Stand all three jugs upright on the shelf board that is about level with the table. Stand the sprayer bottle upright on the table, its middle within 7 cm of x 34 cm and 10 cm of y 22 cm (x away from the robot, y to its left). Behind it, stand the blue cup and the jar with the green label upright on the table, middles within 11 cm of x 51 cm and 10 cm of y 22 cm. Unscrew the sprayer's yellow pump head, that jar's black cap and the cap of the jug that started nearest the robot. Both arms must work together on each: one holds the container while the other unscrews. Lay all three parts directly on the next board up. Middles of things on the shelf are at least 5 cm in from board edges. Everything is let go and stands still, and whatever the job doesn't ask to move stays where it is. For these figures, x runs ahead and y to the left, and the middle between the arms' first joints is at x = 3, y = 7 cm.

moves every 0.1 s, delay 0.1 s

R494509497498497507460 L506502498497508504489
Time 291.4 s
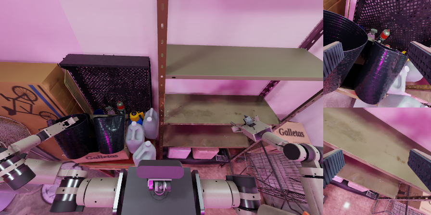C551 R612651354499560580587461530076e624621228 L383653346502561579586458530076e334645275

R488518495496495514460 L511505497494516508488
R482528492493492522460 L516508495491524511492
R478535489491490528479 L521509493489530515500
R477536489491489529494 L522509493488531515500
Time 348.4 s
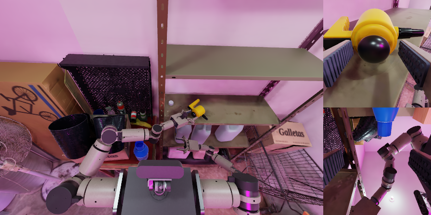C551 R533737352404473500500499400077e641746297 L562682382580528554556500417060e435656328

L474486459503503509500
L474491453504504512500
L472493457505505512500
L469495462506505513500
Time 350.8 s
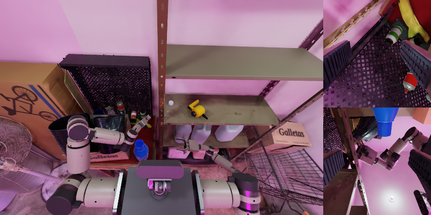C551 R533737352404473500500499400077e641746297 L474718396509565576422552465062e413633322

L490533540510509524500
L488532539505511522500
L484530539499512518500
L483529537495515515500e481521522
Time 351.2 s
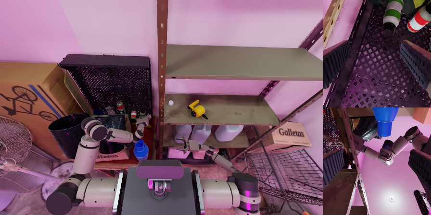C551 R533737352404473500500499400077e641746297 L469732414500556583404524484062e425645328

L480526537492516514500e478517519
L479527536488516513500
L483517527492511509500
L489509517496507505500
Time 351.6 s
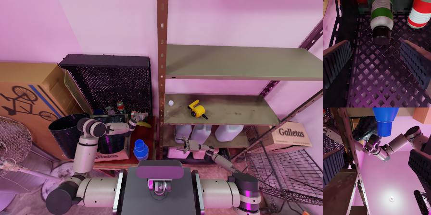C551 R533737352404473500500499400077e641746297 L462744430507567574400503506062e420652334

L495505508498503503500
L499501502
hold
hold
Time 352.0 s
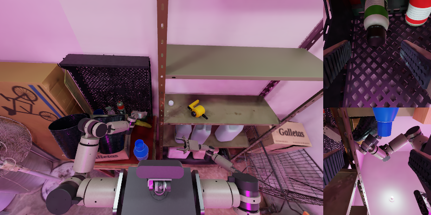C551 R533737352404473500500499400077e641746297 L460745433507569572401500510062e421654335

hold
L500505504
L500510509
L501515513
L502519517
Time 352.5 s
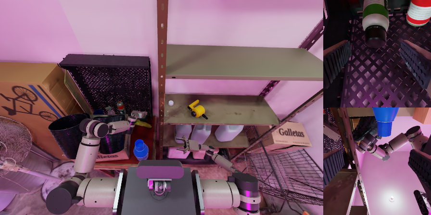C551 R533737352404473500500499400077e641746297 L460747435507569572401500510062e421656336

L502521518
L502521517
L501515512
L501510507
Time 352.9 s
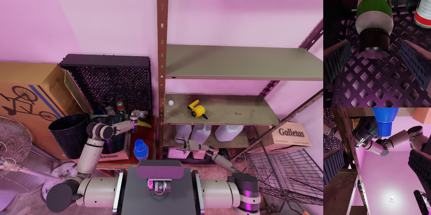C551 R533737352404473500500499400077e641746297 L460756444507569572401499510062e423670339

L501505503500500500460
L501502500500500500460
L500500500500500499460
L500500500500500500460
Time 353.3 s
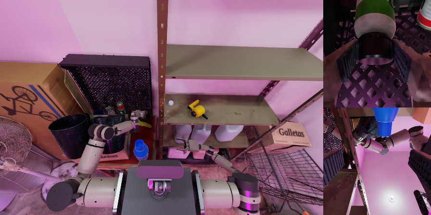C551 R533737352404473500500499400077e641746297 L461758445507569572401500511041e423674340

L500500500500500500460
L501500500500500500460
hold
hold
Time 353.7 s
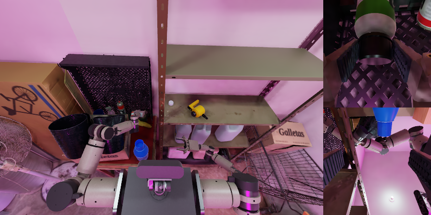C551 R533737352404473500500499400077e641746297 L461758445507569572401500510041e423674340

L500496499
L500492498
L500486498
L500483497
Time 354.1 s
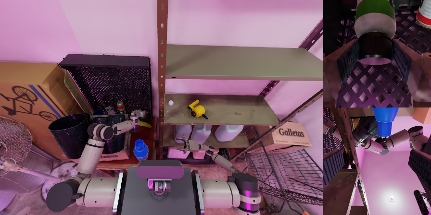C551 R533737352404473500500499400077e641746297 L461756444507569572401499510041e423672340

L500487498e492490500
L500491499e493495501
L500496499
hold
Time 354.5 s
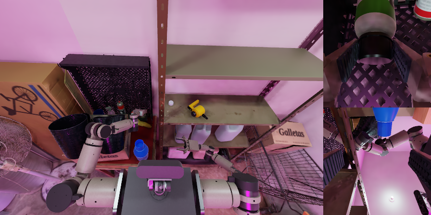C551 R533737352404473500500499400077e641746297 L461751443507569572401500510041e421668340

hold
hold
L501492490500499500490
L502485479500497500490
L504474469500495500490
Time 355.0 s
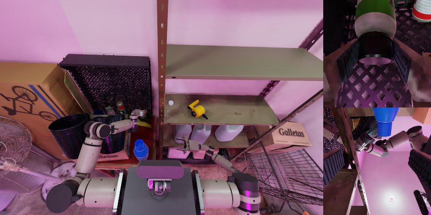C551 R533737352404473500500499400077e641746297 L461749440506569572400500509041e421663338

L506469459500494500490
L506466458501494500490
L506466458501494500490
L508468459500496500490e497471479
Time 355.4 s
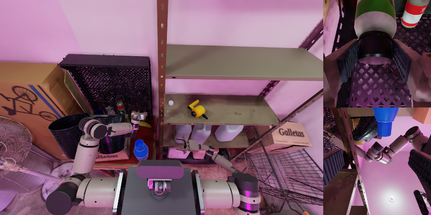C551 R533737352404473500500499400077e641746297 L463736422499569572400500499041e423646329

L509468459e492474481
L510469460500502500490
L511469462501505500490
L513470463501509500490
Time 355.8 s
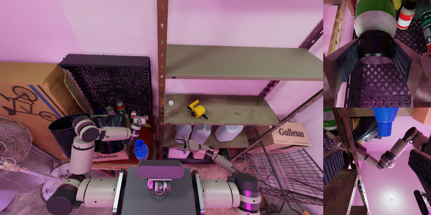C551 R533737352404473500500499400077e641746297 L467722403499570572400500499041e420633319

L514471465500512500490
L515471466500516500490e467483489
L517472467500520500490e460487493
L518473468500523499490
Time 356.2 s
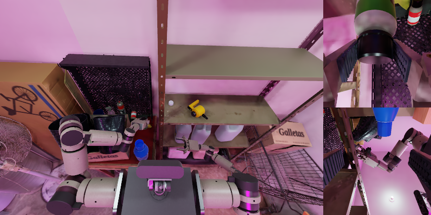C551 R533737352404473500500499400077e641746297 L474710387515570570402499522041e409624312

L518473469500525499490
L519473470500526500490
L519473470500526500490
L520478471500524499490e468514512
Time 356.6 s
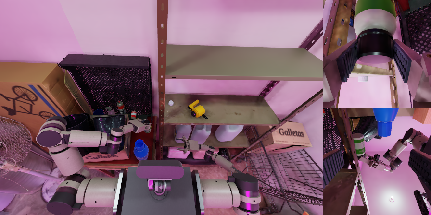C551 R533737352404473500500499400077e641746297 L481700375538570561416499554041e393622310

L522483473500523499490e476518518
L523494476499520500490
L525501479500516499490
L528512483500513500490
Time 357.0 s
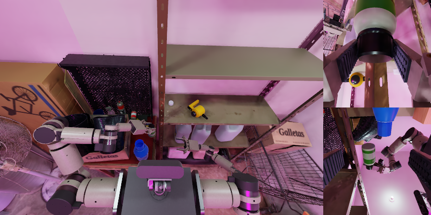C551 R533737352404473500500499400077e641746297 L492693361559569542443500582041e384628316

L529521486500510500490
L531530489500507500490e525512517
L532538493499504501490e532514518
L533542493499503501490
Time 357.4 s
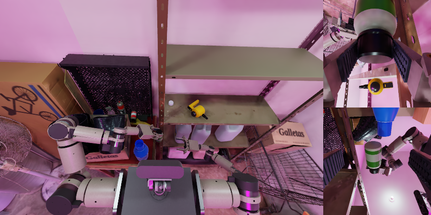C551 R533737352404473500500499400077e641746297 L506703356564569533455500589041e393633323

L533543493500503500490
L524532495
L515521497
L507510499
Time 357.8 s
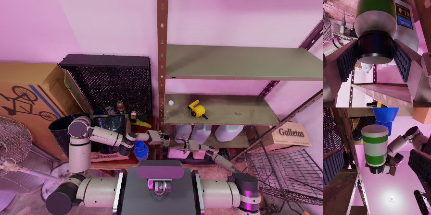C551 R533737352404473500500499400077e641746297 L518718354565569531457500591041e405640329

L501503499
hold
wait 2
R492498501
R485496501
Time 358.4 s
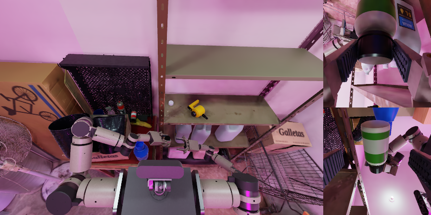C551 R532737352404473501500499400077e641746298 L519720353565569531458500591041e407642330

R478493499
R472491500
R471490500
R470490499
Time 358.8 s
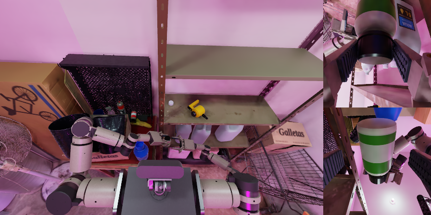C551 R522734353404473501499499400077e636747300 L519720353565569531458500591041e407642330

R478493499
R487495500
R494497500500500500460
R499499499500500500460
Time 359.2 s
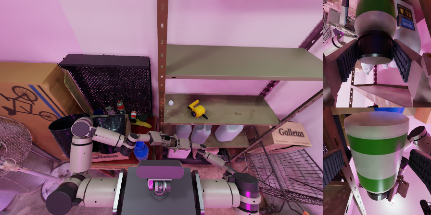C551 R513731353404473501500499400073e631748303 L519720353565569531458500591041e407642330

R500500500500500500460
R500500500500500500460
R500500500500500500460
R500500500500500500460
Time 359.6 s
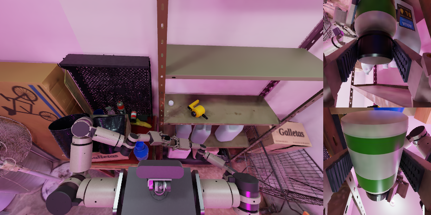C551 R513731353404473500500499400053e631748303 L519720353565569531457500590041e407642330

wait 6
L500500500500501500518
L500500500500501500518
L500500500500500501516
hold
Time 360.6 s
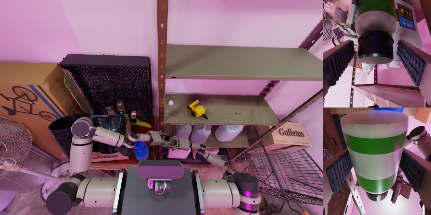C551 R513731353404473500500499400053e631748303 L519720353565569530458500591056e407642330

hold
hold
hold
R497502499500500498490 L495501499494494502500
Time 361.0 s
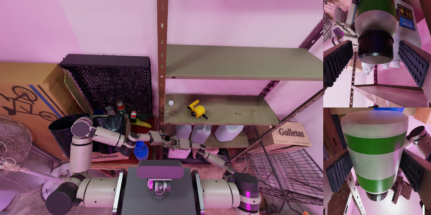C551 R513731353404473500500499400053e631748303 L519720353565570530458500591058e408640329

R493503498500500496490 L490501498488489504500
R490504496501500494490 L486500496483484507500
R487505495501500493490 L482500495478480509500
R487504495500500493490 L483500493475481508500
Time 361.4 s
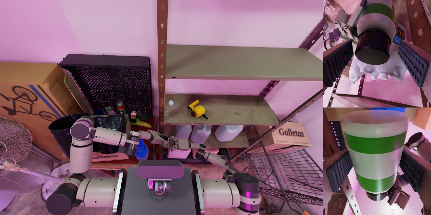C551 R510733352402480501499500400053e632747304 L513721353552581526439514578058e411637325

R487505495500500492490 L483501492474481508500
R487505495500500492490 L482501492474482508500
R487504494501499492490 L482501493473482508500
R487504495501499492490 L483502493473483508500
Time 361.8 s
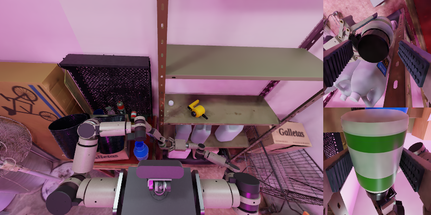C551 R504735350400491501499499400053e633744307 L505721350537593507419528551058e415643329

R487504495500500492490 L483502493473484508500
R491503496500500494490 L488501495480489506500
R494502497501500497490 L494501497487494503500
R497501499 L498500498494497501500e507513504
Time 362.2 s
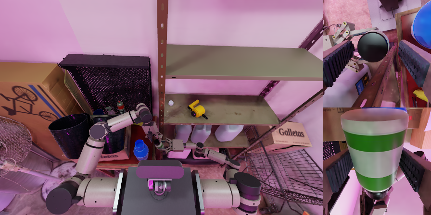C551 R499737348400503501499500400053e634739313 L497722348526594476406530517058e423653332

hold
L501500498
hold
hold
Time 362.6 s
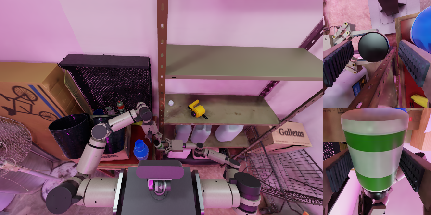C551 R499737348400503501499501400053e634739314 L496722347526593474406530514058e424656333

hold
hold
L502503499
L504506499
L503506499
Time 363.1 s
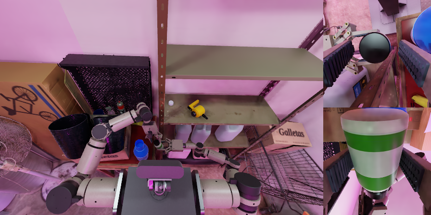C551 R499737348400503501499501400053e634739314 L497723347526593474406531514058e425656333

L502505499
L501503500499500500460
L500501500499500500460
L501500500500500500460
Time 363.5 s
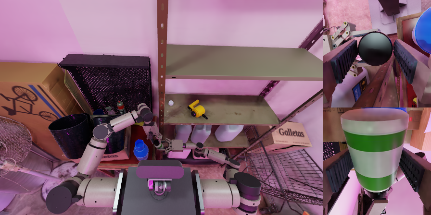C551 R499737348400503501499501400053e634739314 L498724347526593473406531514044e426657333

L500500500500500500460
L500500500500500500460
L500500500500500500460
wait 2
L500500500497489500490
L501500500494479500490
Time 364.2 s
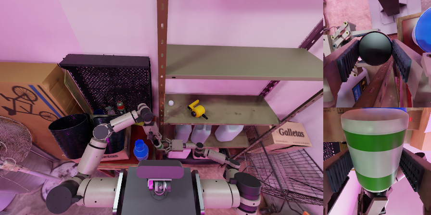C551 R499737348400503501499501400053e634739314 L498724347527592473405531510041e424657333

L500500500490469500490
L500500500486460500490e461498510
L499499500486459500490e459497507
L499498501486458500490
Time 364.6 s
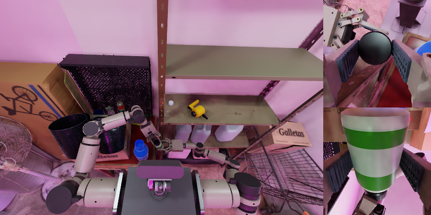C551 R499737347400503501499501400053e634739314 L499724347541588476415528456041e411654336

L498497501486458500490
L497497501487459500490
L497497501487459500490e480476486
L497497501487459500490e488474483
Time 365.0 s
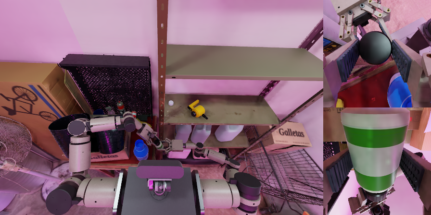C551 R499737347400503501499501400053e634739314 L499723347554584489463512408041e399645332

L498498500487459500490
L497497501487459501490
L497498501487459501490
L498498502487458500490e525471464
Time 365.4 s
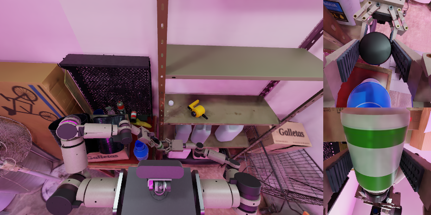C551 R498737347400503500500501400053e634739314 L499722348555583508528490404041e401630320

L498498502488458500490e527478465
L498500500487459501490
L498500501487459501490
L499500501487458500490
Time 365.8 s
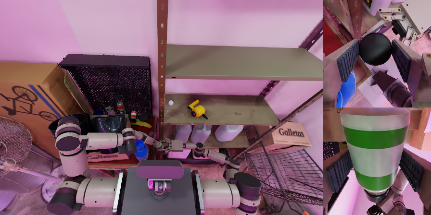C551 R498737347400503500500501400053e634739314 L498722348544587523580473446041e414620304

L499500500491471500490e519500487
L499500500495483501490e507503500
L499497500497491500490
L498494500
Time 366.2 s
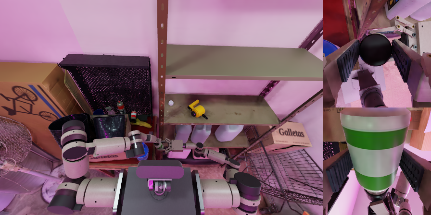C551 R498737347400503500500501400053e634739314 L497721348534590528594470485041e422619297

L497489500
L496487499e482499511
L497490499e482501515
L499494499
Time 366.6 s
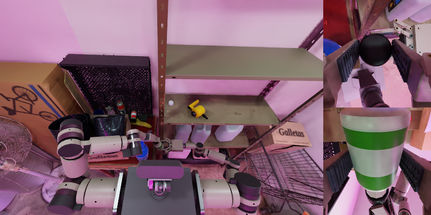C551 R499737347400503501499501400053e634739314 L496717348533590528594470486041e418619299

L500497500
hold
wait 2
L511493501503505500490
L523486503506509500490
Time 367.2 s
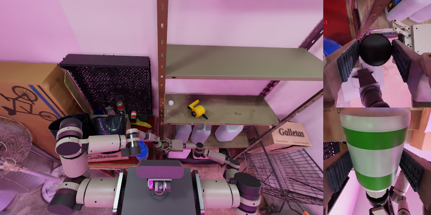C551 R499737348400503501499501400053e634739314 L497715348534590528594469484041e417620301

L536480504508514501490
L546474504510518501490e515515518
L549473504511518500490e518518518
L549474504510518500490
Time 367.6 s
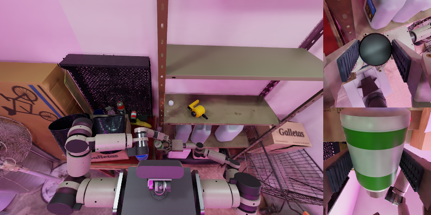C551 R499737348400503501499501400053e634739313 L514705350540586532587475459041e423624305

R504499501499500502490 L549474504510518501490
R509497503499500505490 L549475504511518501490
R514496505500500508490 L544477509512515499490
R517495505500500509490 L539478514512512498490
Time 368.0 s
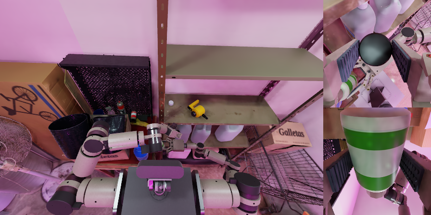C551 R501736348400498500500500400053e634741311 L535693353549580535573485433041e435632308

R518495506499500510490 L527483525515504496490
R518495506499500510490 L517486536516497494490
R518495506500501510490 L506489544517492492490
R518495506500501510490 L500493550517488490490
